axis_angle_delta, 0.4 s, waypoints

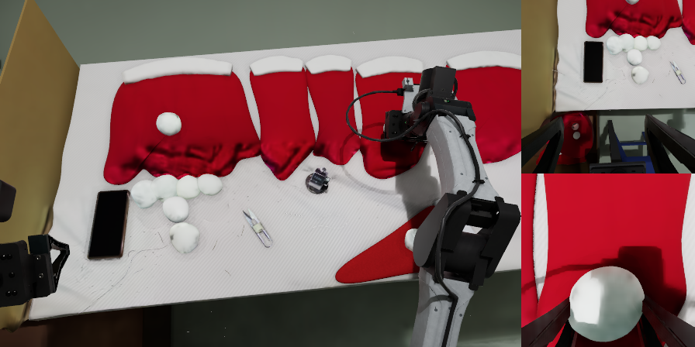R 592 -400 40, 46 -7 -88, -16 -99 -1, 54. L 279 275 320, 48 -1 -88, 1 -100 2, 80. Camera 151 -14 748, 45 -4 -89, -10 -99 -1

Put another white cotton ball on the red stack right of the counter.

right position: 0.4 -0.4 0.2; rotation: -0.08 -0.90 0.43 1.0; gripper: 4.9
left position: 0.0 0.0 0.0; rotation: 0.35 0.68 0.65 0.1; gripper: 8.0
